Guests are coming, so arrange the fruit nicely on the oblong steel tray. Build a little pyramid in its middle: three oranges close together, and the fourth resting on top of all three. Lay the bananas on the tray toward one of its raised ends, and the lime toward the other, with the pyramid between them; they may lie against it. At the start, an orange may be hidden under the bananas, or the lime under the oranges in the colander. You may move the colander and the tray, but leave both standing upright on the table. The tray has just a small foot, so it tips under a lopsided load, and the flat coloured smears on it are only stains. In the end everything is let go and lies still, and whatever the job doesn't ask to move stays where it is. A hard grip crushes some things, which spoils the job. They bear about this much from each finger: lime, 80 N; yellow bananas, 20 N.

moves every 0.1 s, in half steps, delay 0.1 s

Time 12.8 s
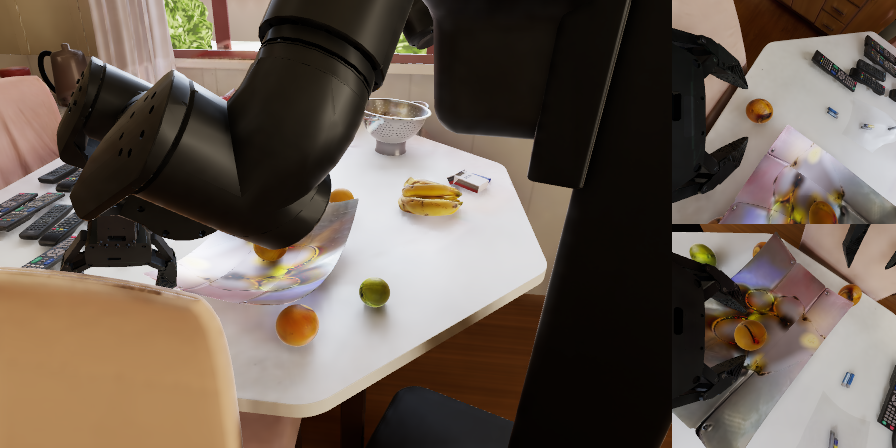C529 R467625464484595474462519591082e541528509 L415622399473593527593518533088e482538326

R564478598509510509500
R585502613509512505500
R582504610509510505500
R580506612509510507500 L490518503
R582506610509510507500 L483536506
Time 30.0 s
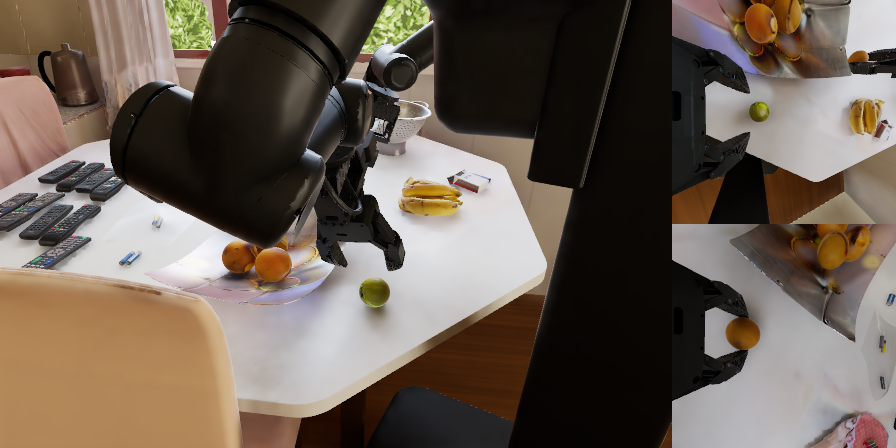C529 R499641520466594493479500598062e579517524 L511623423524591535593488467075e481538328

R498500500500500500460
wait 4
R497480494
R492460489
R484424484
R479402481502498502490
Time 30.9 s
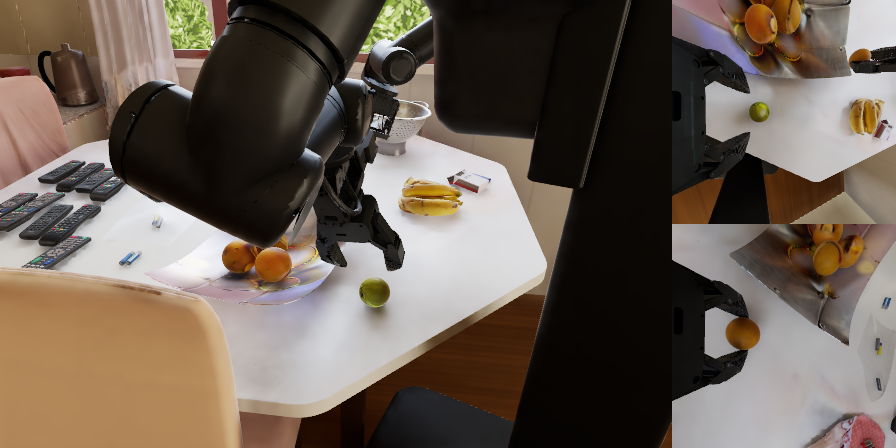C529 R499634516467594492479501598062e578515525 L511623423524590535593488467075e480538328

R461408451501496504490
R447426425501496506490
R435452400499496504490
R430470389499494504490
R427478383497494506490
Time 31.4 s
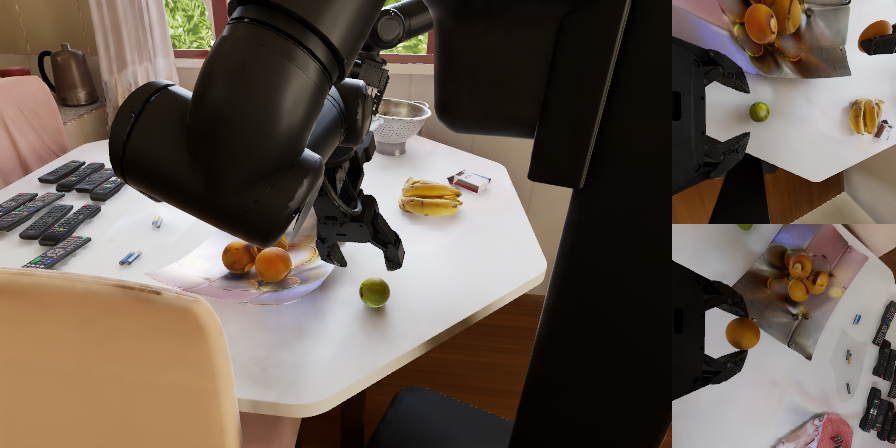C529 R487618498466594493477499597062e573516525 L511623423524591535593488467075e480538328

R429480381497496505490
R429482383
R427482381497496505490
R427484381497496506490
R431486382497496505490
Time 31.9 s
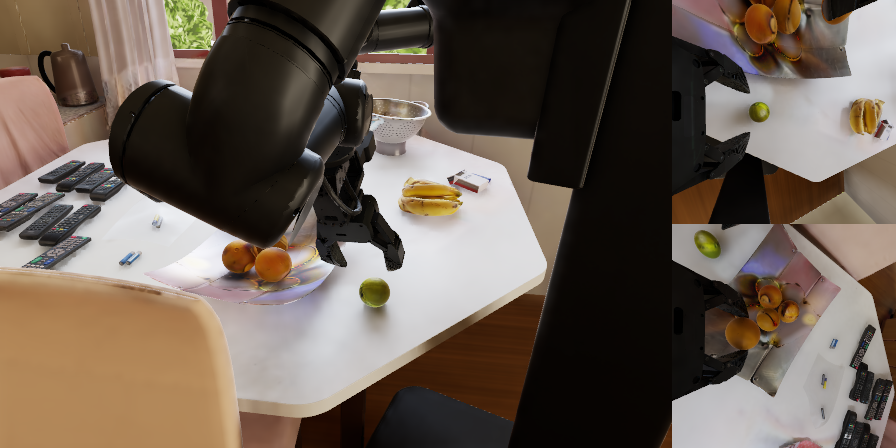C529 R470615470464593492474498597062e557529514 L511623423524591535593488467075e480538328

R440496389496496503490
R446506403
R467518436
R481526464498498502490
R492518489
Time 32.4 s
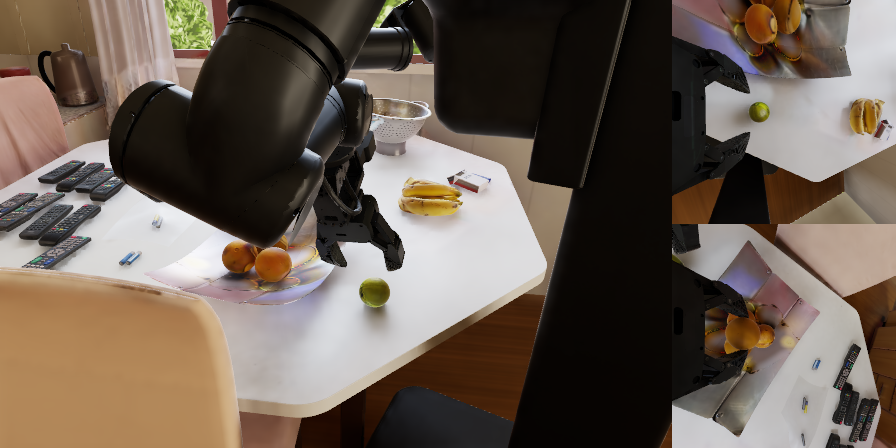C529 R459618451462592489472500596062e544536502 L511623423524591535593488466075e480538328

R499506496
hold
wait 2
R501516504
R499534508
R503538508
